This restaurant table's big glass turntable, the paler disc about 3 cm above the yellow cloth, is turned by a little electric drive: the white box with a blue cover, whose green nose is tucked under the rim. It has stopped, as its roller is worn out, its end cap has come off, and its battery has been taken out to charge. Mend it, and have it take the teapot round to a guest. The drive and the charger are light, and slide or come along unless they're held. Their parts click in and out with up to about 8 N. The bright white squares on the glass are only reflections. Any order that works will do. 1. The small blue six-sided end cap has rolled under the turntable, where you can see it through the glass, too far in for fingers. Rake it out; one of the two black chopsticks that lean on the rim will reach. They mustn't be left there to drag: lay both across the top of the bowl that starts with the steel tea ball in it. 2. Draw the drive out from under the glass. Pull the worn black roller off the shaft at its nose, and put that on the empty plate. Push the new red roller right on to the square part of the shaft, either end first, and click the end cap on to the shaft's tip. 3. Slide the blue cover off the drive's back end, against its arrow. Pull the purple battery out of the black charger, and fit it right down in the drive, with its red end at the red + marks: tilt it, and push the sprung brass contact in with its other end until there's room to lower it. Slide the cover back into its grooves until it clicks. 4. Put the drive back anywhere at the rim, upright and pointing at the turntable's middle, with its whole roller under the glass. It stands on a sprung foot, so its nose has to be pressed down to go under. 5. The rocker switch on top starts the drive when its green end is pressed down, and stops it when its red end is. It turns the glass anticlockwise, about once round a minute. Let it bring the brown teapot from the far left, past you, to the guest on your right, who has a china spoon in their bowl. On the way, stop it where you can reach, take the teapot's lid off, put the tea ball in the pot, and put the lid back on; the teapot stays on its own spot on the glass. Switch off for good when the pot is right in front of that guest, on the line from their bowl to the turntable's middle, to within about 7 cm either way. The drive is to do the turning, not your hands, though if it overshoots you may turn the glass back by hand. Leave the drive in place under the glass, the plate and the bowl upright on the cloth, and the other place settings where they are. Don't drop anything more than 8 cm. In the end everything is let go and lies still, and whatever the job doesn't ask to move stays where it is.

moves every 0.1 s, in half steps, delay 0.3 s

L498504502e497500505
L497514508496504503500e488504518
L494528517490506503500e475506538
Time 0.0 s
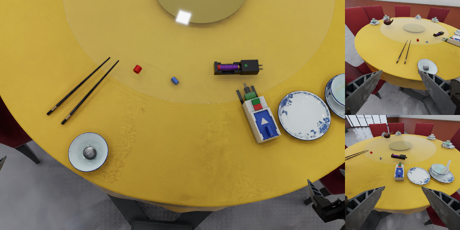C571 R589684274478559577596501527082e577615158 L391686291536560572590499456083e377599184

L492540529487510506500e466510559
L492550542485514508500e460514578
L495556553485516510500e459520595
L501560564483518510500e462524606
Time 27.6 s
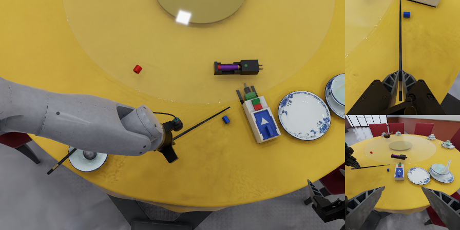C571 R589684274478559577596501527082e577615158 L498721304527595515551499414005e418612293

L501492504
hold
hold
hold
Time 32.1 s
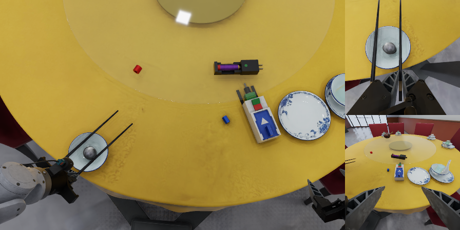C571 R589684274478559577596501527082e577615158 L432723280526593525570500429005e365612232

hold
L500502500502500498525
L500500500502500498525
L497502496500498500519
hold
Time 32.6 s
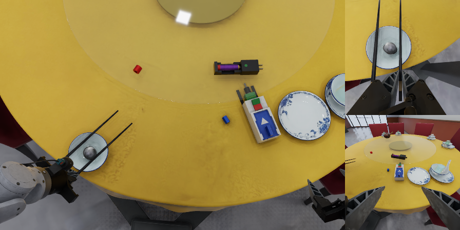C571 R589684274478559577596501527082e577615158 L432723281526593526570500429008e365612232

hold
hold
hold
L502486500
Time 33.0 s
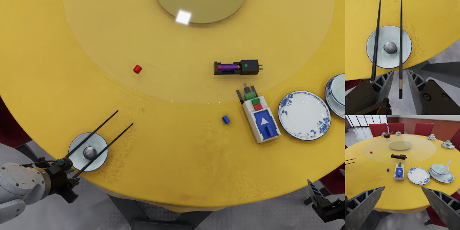C571 R589684274478559577596501527082e577615158 L432723280526593526571500430029e365611231

L500474500
L499474506
L499474508
L501470506
L501472508
L499472508
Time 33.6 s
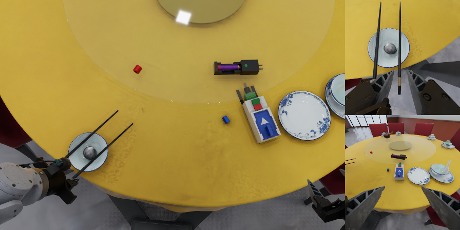C571 R589684274478559577596501527082e577615158 L432720279526593526571499429029e365611227

L499470506
L499472506
L499484506
L499494506
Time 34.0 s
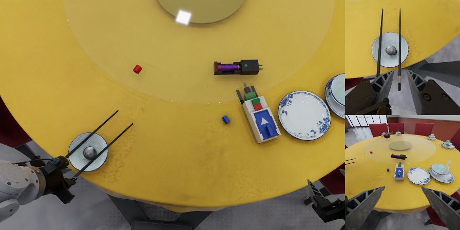C571 R589684274478559577596501527082e577615158 L432715279526593525571499429029e365611222

L501498504
L501498504
L501498504
L501498504
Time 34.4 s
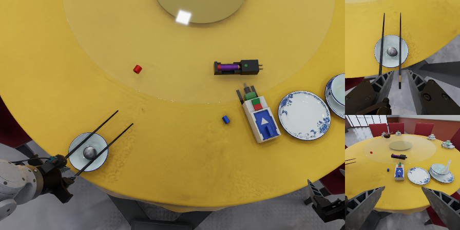C571 R589684274478559577596501527082e577615158 L432712280526593526571500429029e365611220

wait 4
R500502502500498498500e502500502
R503506506499494494500e509500507
R504510514500490488500e518500514
R503514520501484480500e525500523
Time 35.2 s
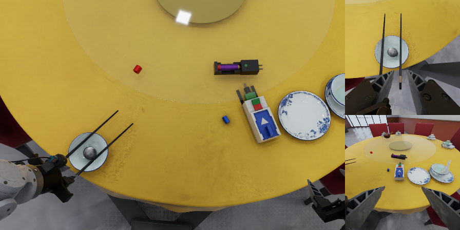C571 R589685274478560577596501527082e578615159 L432712280526593526571500430029e365611220

R504518528502478473500e534500530
R505520534502472469500e542500539
R502522542503466465500e547498548
R497522551505460461500e550498558
